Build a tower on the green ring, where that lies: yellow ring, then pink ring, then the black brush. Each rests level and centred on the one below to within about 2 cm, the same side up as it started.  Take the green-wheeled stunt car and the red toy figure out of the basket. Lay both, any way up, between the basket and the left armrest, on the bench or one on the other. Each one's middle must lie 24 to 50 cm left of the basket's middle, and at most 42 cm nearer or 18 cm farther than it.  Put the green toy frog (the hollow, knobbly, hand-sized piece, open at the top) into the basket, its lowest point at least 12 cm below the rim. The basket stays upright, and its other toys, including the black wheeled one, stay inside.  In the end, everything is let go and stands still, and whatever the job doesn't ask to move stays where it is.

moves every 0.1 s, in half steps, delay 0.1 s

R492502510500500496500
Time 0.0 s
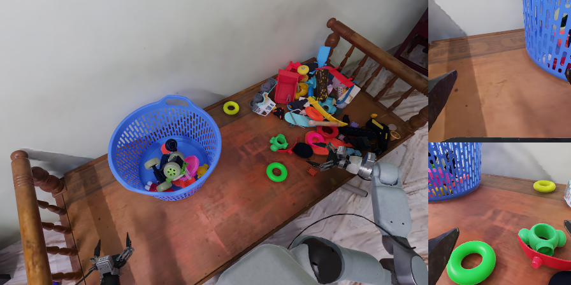C559 R610727371414524546546496589101e657712249 L407730282475526593597500526101e477743144

R482504518502498490500
R456510538505494478494
R439516557505492467494e522450557
R416516571506490459488e522438581
R408524579507488453491
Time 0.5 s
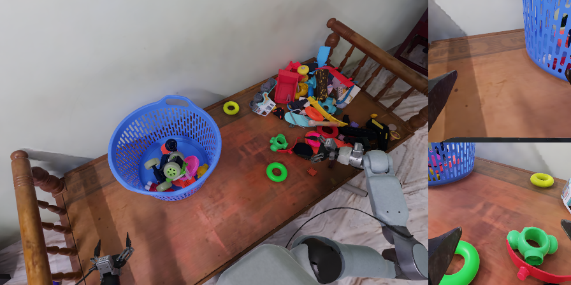C559 R601730382419538545543485589095e659706259 L407730282475526593597500526101e477743144

R403524581507488453488
R404524583509488454492
R405524582507488453488
R409524583507490453491
R414526587507490451488
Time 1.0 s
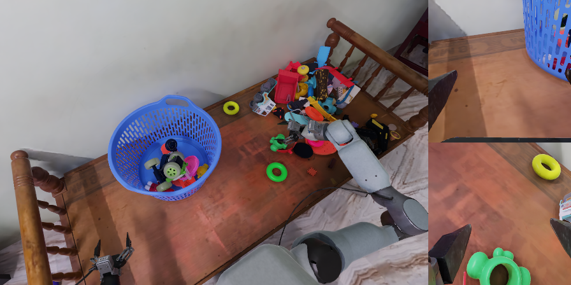C559 R577735405439567542522463590078e656688289 L407730282475526593597500526101e477743144

R414528586507490451492
R415526588507490453488
R419528590507492453491
R422530593507494451488
R422532593508492449492
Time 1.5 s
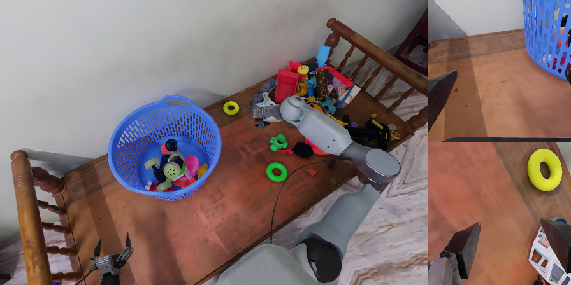C559 R556740426465583544498453588062e637669321 L407730282475526593597500526101e477743144

R426542593507494462492
R435552594504498476495
R454558585501502487500
R460552574
R481538555
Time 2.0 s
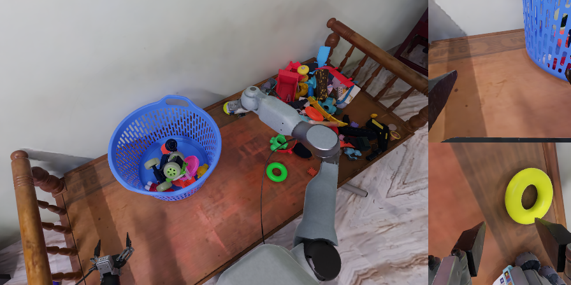C559 R533752449487588546478452585051e596665343 L407730282475526593597500526101e477743144

R490524535
R501510518
R502504505
hold
hold
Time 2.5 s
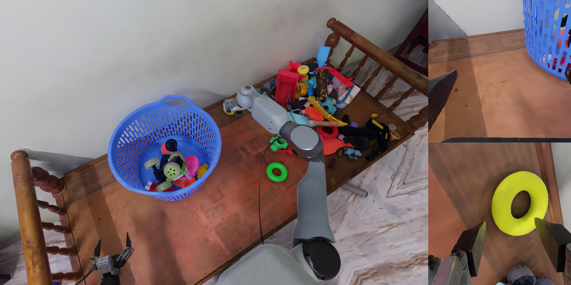C559 R531756455488587547479452585051e586670345 L407730282475526593597500526101e477743144

hold
R500512500
R500520504497500501500
R500540511494500500495
R504552517494502498495
R507548520497502497490
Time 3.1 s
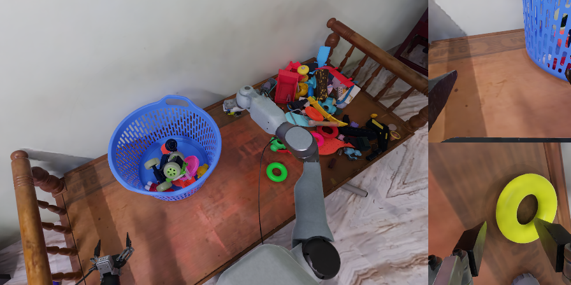C559 R531762456488589544479454586049e582674346 L407730282475526593597500526101e477743144

R506538522500502500492
R503524519502502501489
R505520513500502500493
R500510506500500500462
R501504503500500500465
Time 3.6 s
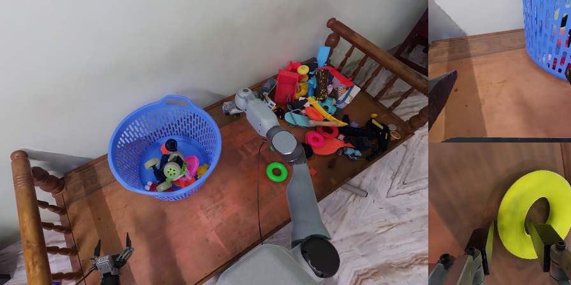C559 R531770460488589544479455587031e574681346 L407730282475526593597500526101e477743144

R502502501500500500475
R502500501500502500475
R500500500500500500475
hold
hold
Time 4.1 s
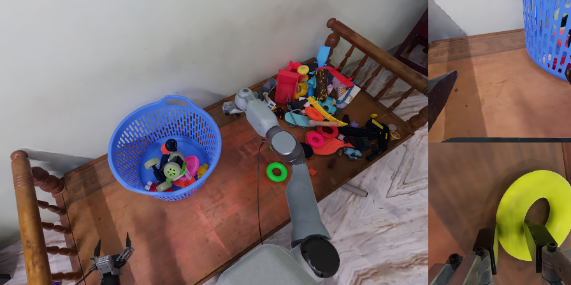C559 R531770460488589544479455587026e573682346 L407730282475526593597500526101e477743144

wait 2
R502490494
R502478490
R505448478
R503426467
R509412443500500500490
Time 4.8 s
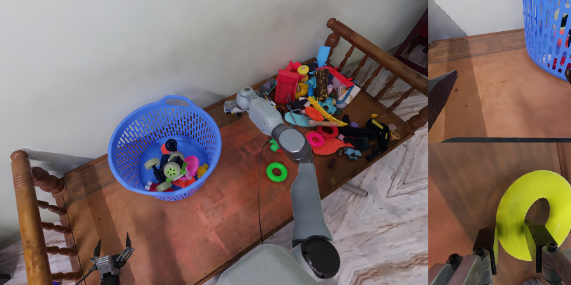C559 R532766458489589543480455587026e579677346 L407730282475526593597500526101e477743144

R511414422500502500490
R519444397500510500490
R526474381500518500490
R529496369498520499490
R530498372498518499490
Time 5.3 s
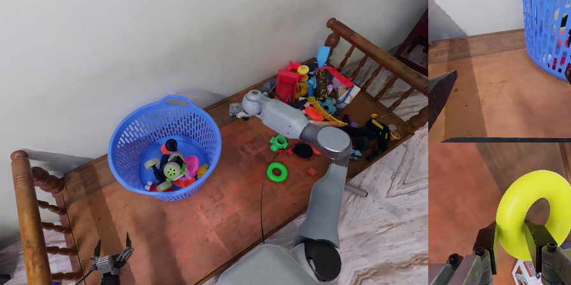C559 R541749435495589545493455589026e604659338 L407730282475526593597500526101e477743144

R547496377500518496490
R570496380500524494490
R574496379500526494490e474376428
R568500379500524496490e478404432
R565498382500526496490
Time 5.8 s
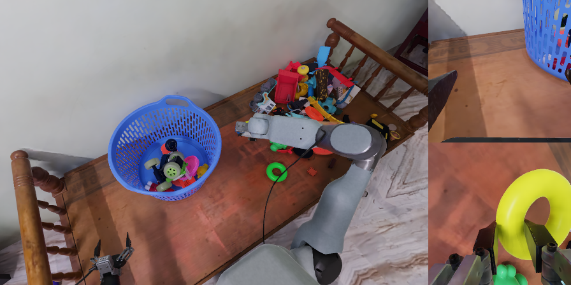C559 R552748405504589545514455588026e603627323 L407730282475526593597500526101e477743144

R567500383499528497490
R564500384499526497490e503448441
R564500384499528497490e499450441
R563506386499530497490
R563514386498532499490
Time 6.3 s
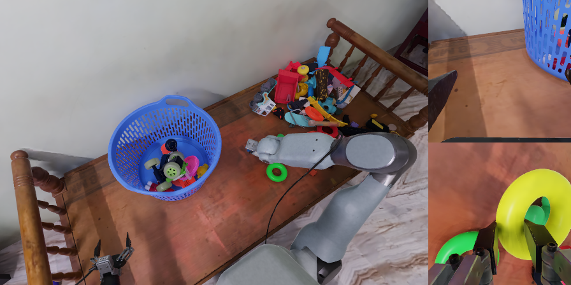C559 R569748377518589542537455581026e602613309 L407730282475526593597500526101e477743144

R553526401498516499490e476466464
R540534419e461468473
R531530441
R518522462
R506510485e470490498
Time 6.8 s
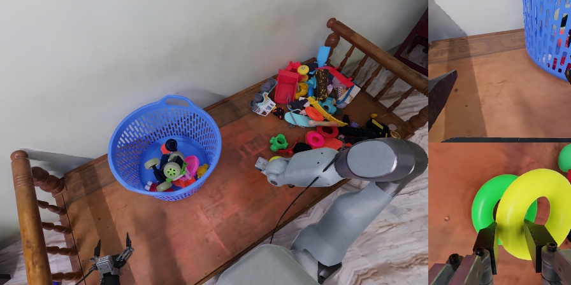C559 R579754357522589539545455577026e599608302 L407730282475526593597500526101e477743144

R503506493e471490497
R505500498
R503502497
hold
hold
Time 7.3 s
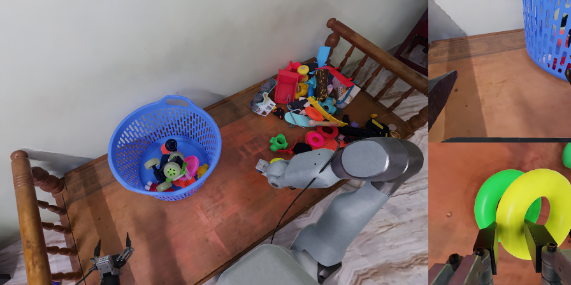C559 R580755356523589539545455577026e595607303 L407730282475526593597500526101e477743144

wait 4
R503508499
R505516498
R506524496e470506520
R505528498e464506524
R506524496
R504520500
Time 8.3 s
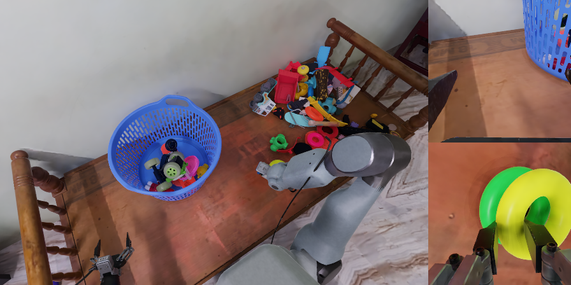C559 R581760355522589539545455577026e592608306 L407730282475526593597500526101e477743144

R501510503
R498504504
R498500504
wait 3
R499498502502502501521
R499500502502500501521
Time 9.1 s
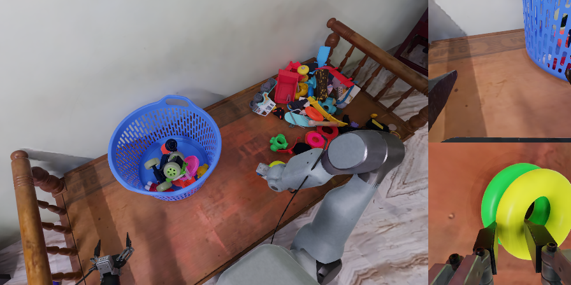C559 R581762355523589539545455577027e591610309 L407730282475526593597500526101e477743144

R498500499500500500518
R499500497498500499505
hold
hold
hold
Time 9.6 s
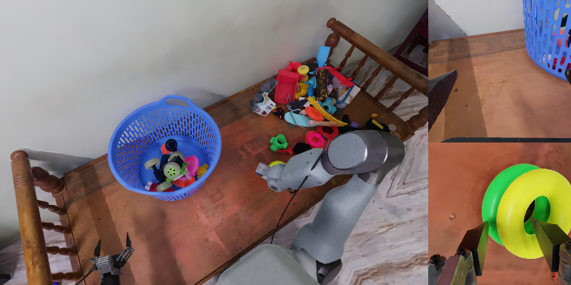C559 R581762355523589539545455577045e591609308 L407730282475526593597500526101e477743144

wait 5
R499490497
R498478495
R494450489
R492428482
R526432511494490504500e520458406
R561446541487480505500e531472422
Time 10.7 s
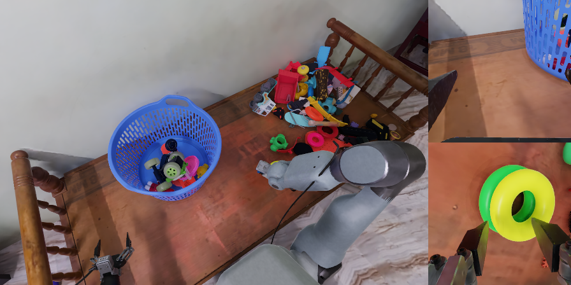C559 R580752353521590538543457579045e593604298 L407730282475526593597500526101e477743144

R595466568485480505500
R599486579482478506500
R606496579481480505505e539524531
R605494585483478504505
R608496584483476504505
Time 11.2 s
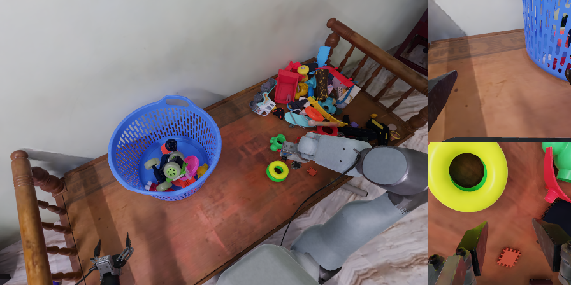C559 R599747366510596525525473593047e602603292 L407730282475526593597500526101e477743144

R608496584481476503500
R610494585481476503500
R608494589484476502500e550574567
R609500587484474502500e554592573
R600506587482472506500
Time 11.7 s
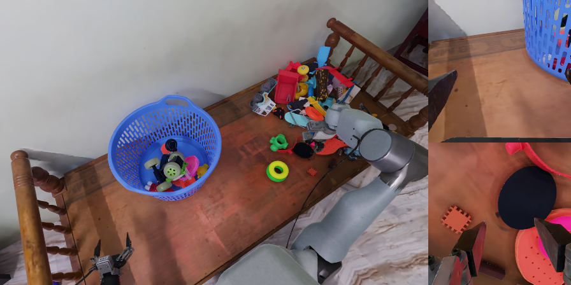C559 R627748386501600505498495600051e613620309 L407730282475526593597500526101e477743144

R591516577493486501500
R580522568
R547520539
R529516523
R510508513
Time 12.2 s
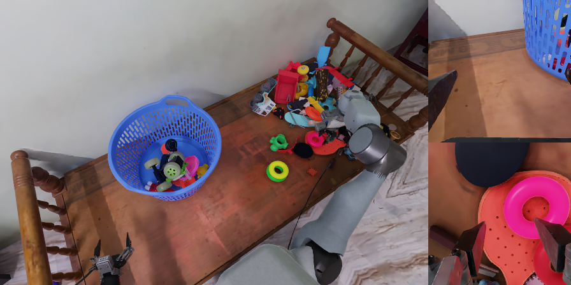C559 R645753400500600500489500599051e620639323 L407730282475526593597500526101e477743144

R503504503
hold
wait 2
R498514499
R500528500
R501554498
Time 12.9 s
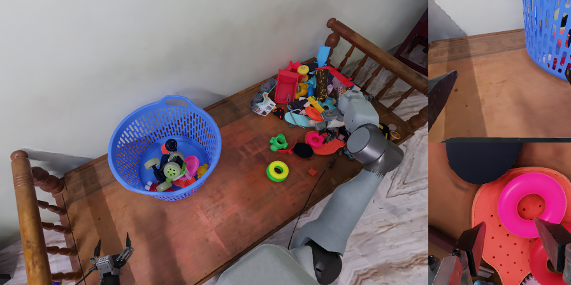C559 R645755402500600500489500599051e620642324 L407730282475526593597500526101e477743144

R501568498
R502558496
R503538497
R504516502500500500460
R503506499498500499460
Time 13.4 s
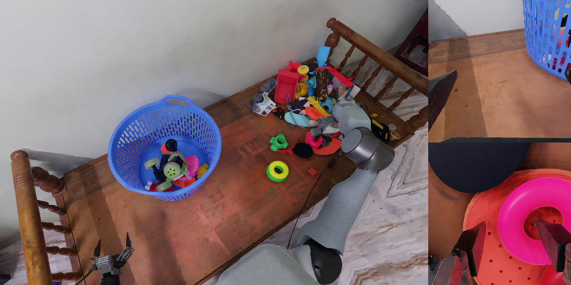C559 R645767402499600500489500599051e620648327 L407730282475526593597500526101e477743144

R503500499500500500461
R500500500500500500474
R501500498500500500474
R501502498500500500474
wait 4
R500488500
R500476500
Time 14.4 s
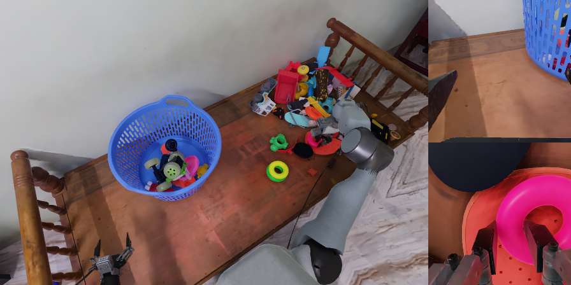C559 R645767401499600500489500599027e620647327 L407730282475526593597500526101e477743144

R496444498
R491420496
R460418477
R432430450
R407466426
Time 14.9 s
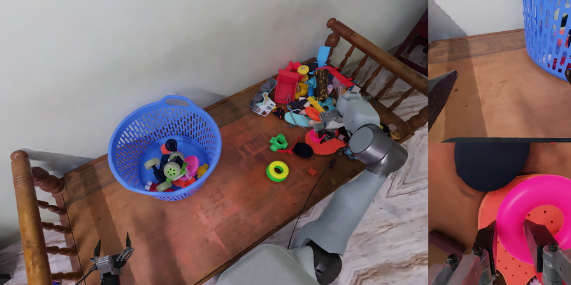C559 R641751398500600500489499599027e619636321 L407730282475526593597500526101e477743144

R401494415e494432441
R394508406e497444445
R390504411
R394502412
R396504411
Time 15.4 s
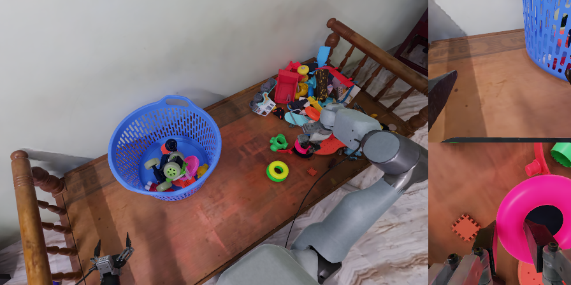C559 R616749379500600501489499599027e616619307 L407730282475526593597500526101e477743144

R396504413
R395502415e491472464
R408502425e497480471
R417502435
R445500455
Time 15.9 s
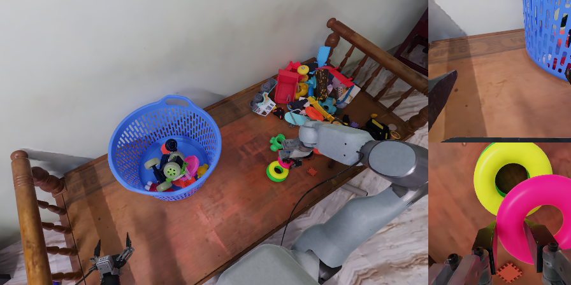C559 R592749359500600500490500599027e612611298 L407730282475526593597500526101e477743144

R465500470
R483500489
R493498497
hold
hold
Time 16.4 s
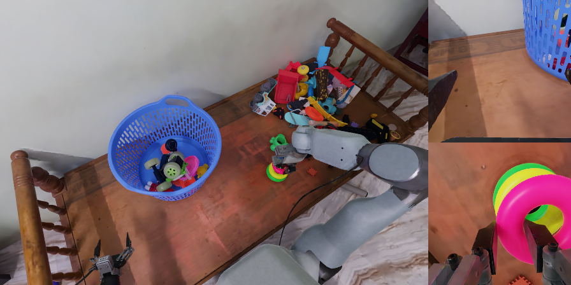C559 R586749354499600500489500599027e610609297 L407730282475526593597500526101e477743144

R499508502
R500518500
R501526498
R502528496
R501524498
R499522497
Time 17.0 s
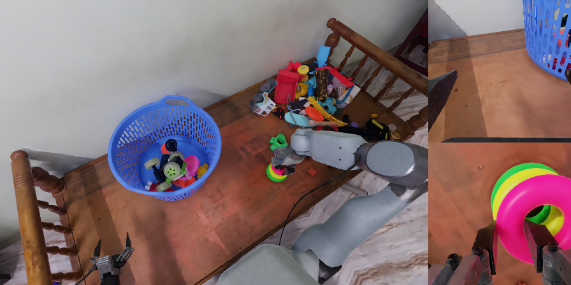C559 R586754354499600500489500599027e611611299 L407730282475526593597500526101e477743144

R499512497
R501504498
hold
hold
R500502500500500500520
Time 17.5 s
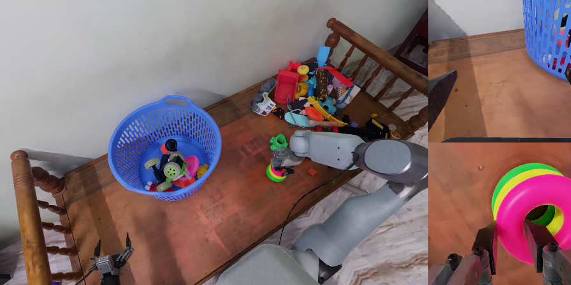C559 R586756354499600500489500599027e611612301 L407730282475526593597500526101e477743144

R500502500500500500520
R500500500500500500517
R500500500500500500505
hold
hold
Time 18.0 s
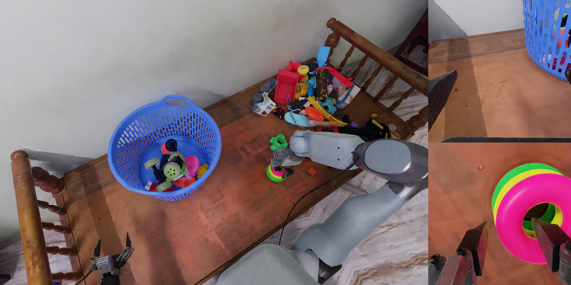C559 R586756354499600500489500599045e611611300 L407730282475526593597500526101e477743144

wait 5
R502486501
R502472501
R511440515
R520416526
R554430564503524499521
R580456588503544499521
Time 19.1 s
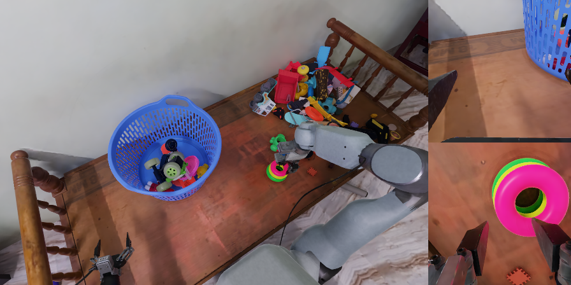C559 R588746355499600498488501599045e610608295 L407730282475526593597500526101e477743144

R598480602503548499531e526534537
R599494605503546499520e532544548
R598508602502546501531
R598516602503548499522
R586534586503528499514
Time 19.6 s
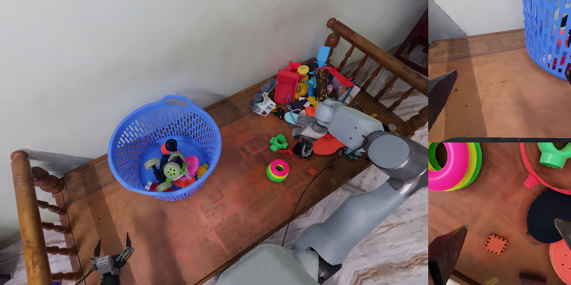C559 R612742380499600499533501595093e616617305 L407730282475526593597500526101e477743144

R568548572503508499500
R542542544
R525528528
R509510515
R504502506
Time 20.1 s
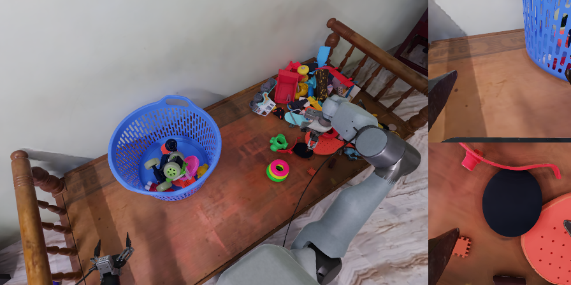C559 R625751393499600500540500592101e618629316 L407730282475526593597500526101e477743144

hold
hold
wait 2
R500510500505502498500
R500522500510506496500
R494548493516514494500
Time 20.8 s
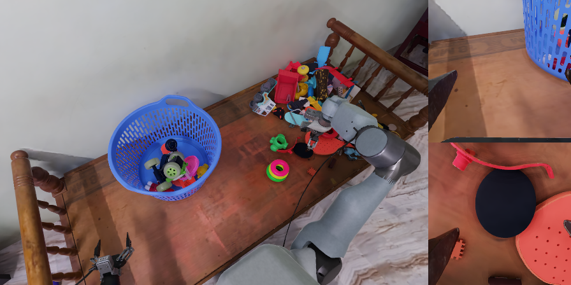C559 R625753394501600504541496591101e619629316 L407730282475526593597500526101e477743144

R494568493523518492500
R493570486512510496500
R492560488
R499542502
R503532503e491516522
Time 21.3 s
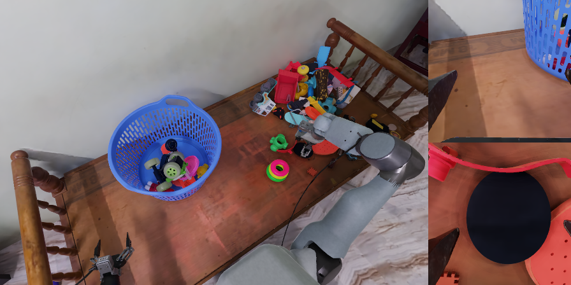C559 R625767394506599515549484586101e623633315 L407730282475526593597500526101e477743144

R502516505500500500460e488506514
R502504501498500499460
R499498502500500500460
R500500500500500500460
R500500500500500500460
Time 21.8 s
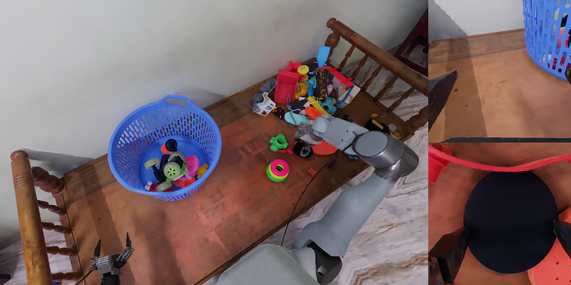C559 R625770395506599514549485586079e622634317 L407730282475526593597500526101e477743144

R500500500500500500460
R500500500500500500460
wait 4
R509498493
R520496489
R528490484
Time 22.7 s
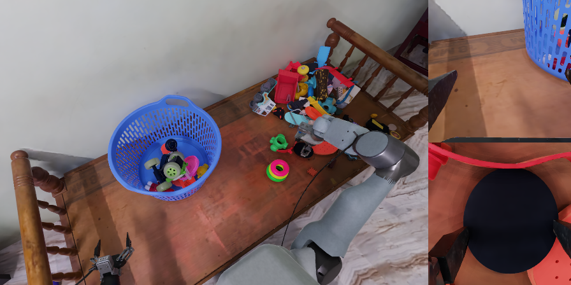C559 R626770394506599514548485586079e622633317 L407730282475526593597500526101e477743144

R530484480
R521452485
R512422492
R494396493
R482388482
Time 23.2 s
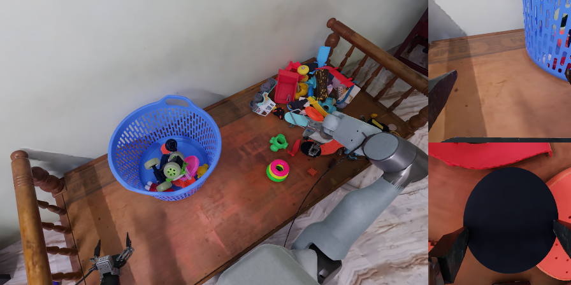C559 R631758390506599514548485586079e621626310 L407730282475526593597500526101e477743144

R441418460495492502490
R410454441490482504490
R389486428487478505490
R385498432490480504490
R384504430490482504490
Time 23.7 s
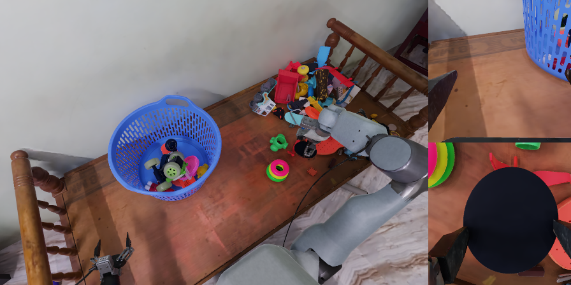C559 R613743379503600508538491592079e614613301 L407730282475526593597500526101e477743144

R384504430490482504490
R398504438492482503490
R412504446492484503490
R440502462495490502490
R462502477496494500490e470488500
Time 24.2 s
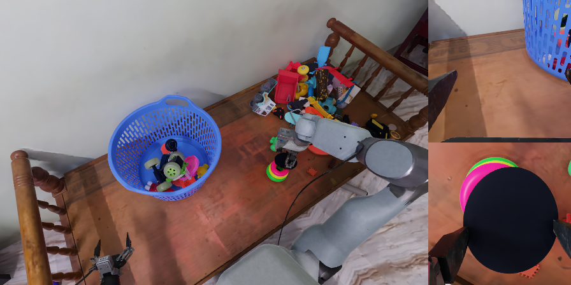C559 R589744365500600501526499597079e609609298 L407730282475526593597500526101e477743144

R483502489e475490503
R495500496
R499500497
R501500498
R501510498
R501520498
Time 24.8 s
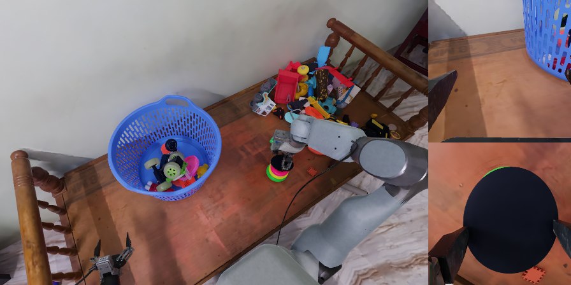C559 R585744362500600500523500597079e605608299 L407730282475526593597500526101e477743144

R501526498
R499528497
R498524499e485504515
R497520497e484502513
R503512497
